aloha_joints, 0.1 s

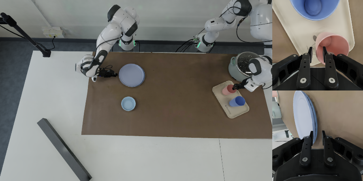R joints 21 32 -60 -123 57 80 -73, 416 -493 39, -7 82 -57, 4 -57 -82, 25. L joints 9 6 2 -120 -7 124 15, 541 525 97, -1 -11 -99, 6 -99 10, 28. Camera 953 -294 1300, -30 -1 -95, -2 100 0
[0.153, 0.104, 0.028, -2.099, -0.130, 2.172, 0.253, 0.32, 0.360, 0.553, -1.049, -2.145, 0.993, 1.400, -1.281, 0.28]

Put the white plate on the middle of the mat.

[0.152, 0.099, 0.030, -2.102, -0.122, 2.181, 0.242, 0.41, 0.454, 0.489, -1.073, -2.222, 1.013, 1.468, -1.249, 0.29]
